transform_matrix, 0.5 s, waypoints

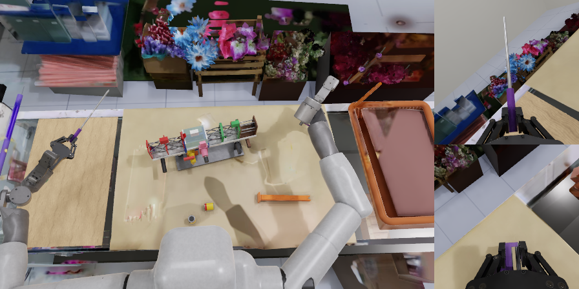R 636 -455 90, 46 -41 -79, -63 -77 3, 20. L 509 482 159, 88 -45 -15, -47 -75 -46, 11. Camera 41 -40 1125, 40 -1 -92, -3 -100 -1
right matrix: 0.622 -0.632 0.462 0.636 -0.485 -0.775 -0.406 -0.455 0.614 0.028 -0.788 0.090; gripper: 0.020
left matrix: -0.093 -0.468 0.879 0.509 -0.478 -0.754 -0.452 0.482 0.874 -0.462 -0.153 0.159; gripper: 0.011

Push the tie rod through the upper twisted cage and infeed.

right matrix: 0.623 -0.631 0.462 0.636 -0.485 -0.775 -0.406 -0.456 0.614 0.028 -0.788 0.090; gripper: 0.000
left matrix: -0.382 -0.664 0.643 0.427 -0.703 -0.242 -0.668 0.493 0.600 -0.707 -0.375 0.109; gripper: 0.000
